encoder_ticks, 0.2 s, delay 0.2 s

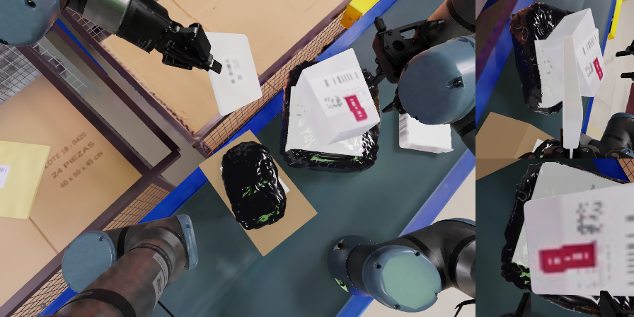R joints -69 -71 -116 -83 93 -85, 368 -287 659, -2 5 -100, 96 27 0, 67. L joints -76 -75 -110 -107 46 35, 373 69 736, -8 -74 -67, -18 -65 74, 5. Camera 75 -1 1147, 27 4 -96, 5 -100 -2
1264,1242,724,1106,3110,1085,67,1183,1196,801,829,2568,2449,5

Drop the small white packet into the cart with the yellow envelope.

1264,1242,724,1106,3110,1085,66,1353,1225,723,963,2734,2448,0
